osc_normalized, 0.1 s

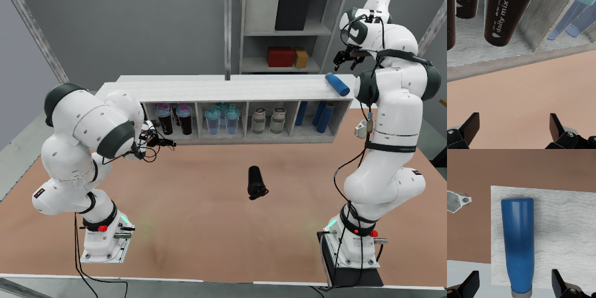R 704 -623 447, 17 3 -99, -13 99 0, 89. L 431 326 134, 46 -53 -71, -41 -84 37, 88. Camera -441 -3 967, 71 2 -70, 2 -100 -1

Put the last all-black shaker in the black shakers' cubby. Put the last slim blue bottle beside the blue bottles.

[0.000, 0.000, 0.000, 0.000, 0.000, 0.000, -1.00, -0.027, -0.084, -0.005, 0.007, 0.043, -0.001, -1.00]
